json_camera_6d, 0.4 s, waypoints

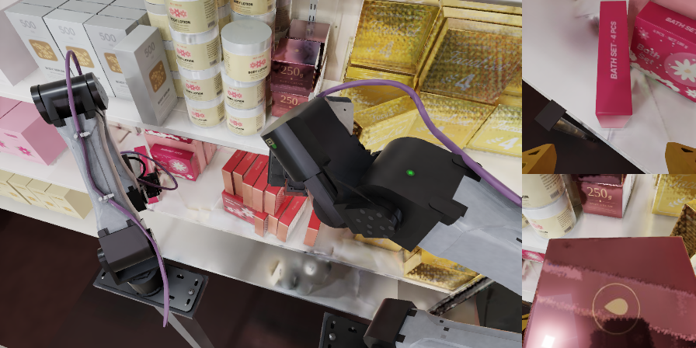R 83 -24 484, 2 -28 96, 100 6 0, 88. L -358 29 901, -25 -15 96, 94 -25 21, 67. Camera 498, 0 -62 -78
{"right": {"position": [0.083, -0.024, 0.484], "rotation": [0.061, -0.958, -0.282, 0.998, 0.063, 0.001], "gripper": 0.088}, "left": {"position": [-0.358, 0.029, 0.901], "rotation": [-0.211, -0.955, -0.207, 0.944, -0.254, 0.209], "gripper": 0.067}}

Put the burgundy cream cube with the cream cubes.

{"right": {"position": [0.057, -0.072, 0.529], "rotation": [0.035, -0.944, -0.327, 0.998, 0.053, -0.046], "gripper": 0.069}, "left": {"position": [-0.358, 0.029, 0.901], "rotation": [-0.211, -0.955, -0.206, 0.944, -0.254, 0.209], "gripper": 0.068}}
